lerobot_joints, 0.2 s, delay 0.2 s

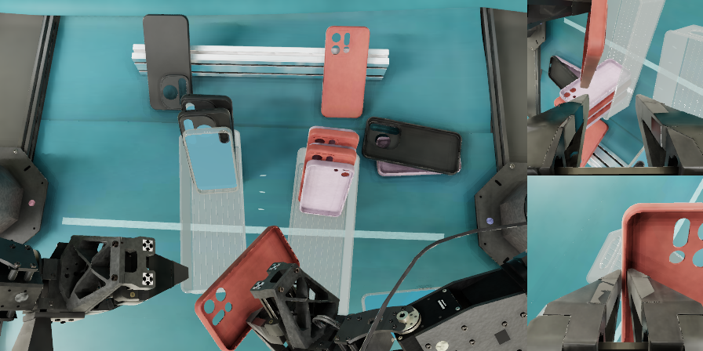R joints 30 1 14 -31 41 3, -172 -14 212, 2 68 -73, 72 50 48, 2. L joints -29 -17 21 27 51 40, -129 88 274, 2 -68 -74, -16 72 -67, 33. Camera -158 -31 790, 28 3 -96, 4 -100 -2
{"right_j1.pos": 30.0, "right_j2.pos": 1.3, "right_j3.pos": 13.7, "right_j4.pos": -31.0, "right_j5.pos": 40.9, "right_j6.pos": 3.2, "right_grip.pos": 4, "left_j1.pos": -29.3, "left_j2.pos": -16.9, "left_j3.pos": 20.7, "left_j4.pos": 26.9, "left_j5.pos": 51.2, "left_j6.pos": 40.3, "left_grip.pos": 47}

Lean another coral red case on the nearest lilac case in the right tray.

{"right_j1.pos": 30.2, "right_j2.pos": 1.5, "right_j3.pos": 12.7, "right_j4.pos": -31.2, "right_j5.pos": 40.5, "right_j6.pos": 3.0, "right_grip.pos": 0, "left_j1.pos": -32.3, "left_j2.pos": -14.9, "left_j3.pos": 17.0, "left_j4.pos": 29.2, "left_j5.pos": 52.6, "left_j6.pos": 43.6, "left_grip.pos": 48}
